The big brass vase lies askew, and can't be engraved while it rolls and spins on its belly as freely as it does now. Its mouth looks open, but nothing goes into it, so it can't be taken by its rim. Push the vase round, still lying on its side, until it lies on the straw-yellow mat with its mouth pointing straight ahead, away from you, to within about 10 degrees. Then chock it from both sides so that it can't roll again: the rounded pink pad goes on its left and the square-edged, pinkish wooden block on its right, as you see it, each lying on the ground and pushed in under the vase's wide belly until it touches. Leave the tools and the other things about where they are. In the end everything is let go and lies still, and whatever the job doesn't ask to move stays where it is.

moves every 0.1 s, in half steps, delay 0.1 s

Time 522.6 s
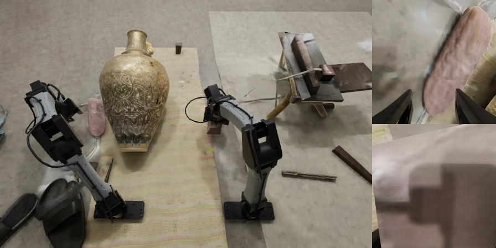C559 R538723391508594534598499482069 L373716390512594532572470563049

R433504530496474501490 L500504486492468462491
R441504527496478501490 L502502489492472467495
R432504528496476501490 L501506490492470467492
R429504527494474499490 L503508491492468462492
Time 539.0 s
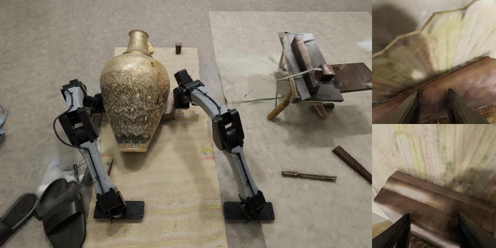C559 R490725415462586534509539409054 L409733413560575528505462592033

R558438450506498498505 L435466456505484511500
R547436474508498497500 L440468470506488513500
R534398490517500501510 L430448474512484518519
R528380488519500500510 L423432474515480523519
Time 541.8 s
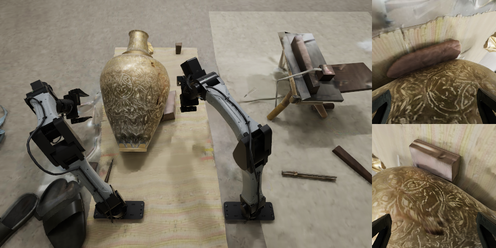C559 R497682393460582541513549414097 L393702394541576550486451586098

R498504501
R498504501
R497504499
R497504499
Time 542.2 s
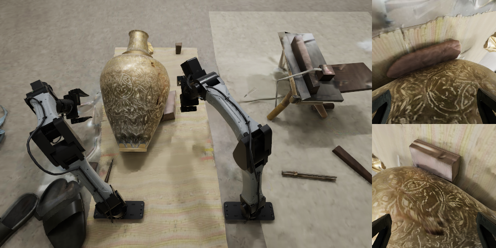C559 R497682393460582541513549414097 L393702394541576550486451586098

R497504499
R497504499
R498504501
R498504501
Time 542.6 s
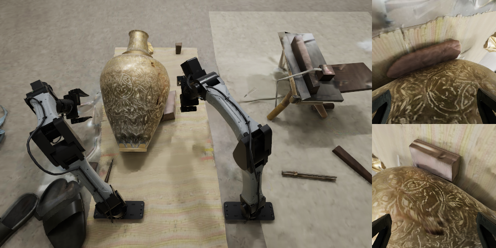C559 R497682393460582540513549414097 L393702394541576550486451586098

R498504501
R498504501
R498504501
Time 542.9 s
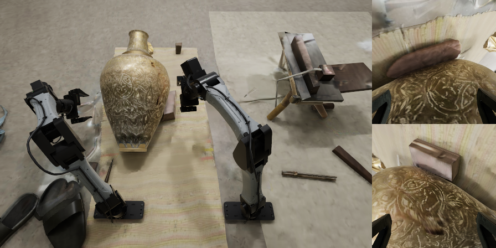C559 R497682393460582540513549414097 L393702394541576550486451586098

R498504501
done
